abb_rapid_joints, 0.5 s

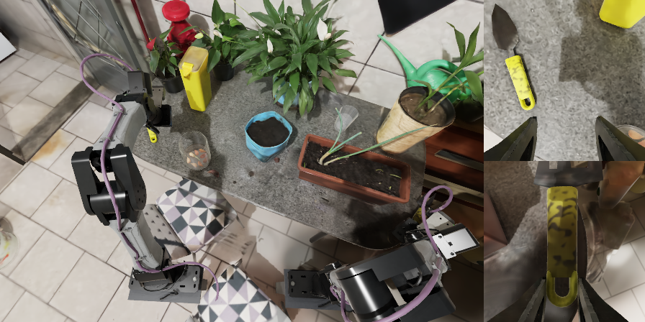R joints -67 76 31 -9 -15 -16, 160 -501 87, 46 -43 -77, -71 -70 -4, 25. L joints 10 114 93 -40 2 4, 492 306 145, 49 4 -87, 8 -100 0, 46. Camera -15 14 832, 46 1 -89, 4 -100 1
T_ROB_R: MoveAbsJ [-67.5,75.9,31.2,-9.0,-15.3,-16.4], vmax, fine, tool0;
T_ROB_R: g_MoveTo 25.1;
T_ROB_L: MoveAbsJ [9.7,114.5,93.4,-39.7,2.2,4.2], vmax, fine, tool0;
T_ROB_L: g_MoveTo 46.0;

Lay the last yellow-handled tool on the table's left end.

T_ROB_R: MoveAbsJ [-68.5,72.2,49.3,-32.4,-18.8,-20.5], vmax, fine, tool0;
T_ROB_R: g_MoveTo 11.5;
T_ROB_L: MoveAbsJ [9.4,110.7,94.5,-47.5,12.1,18.0], vmax, fine, tool0;
T_ROB_L: g_MoveTo 45.6;
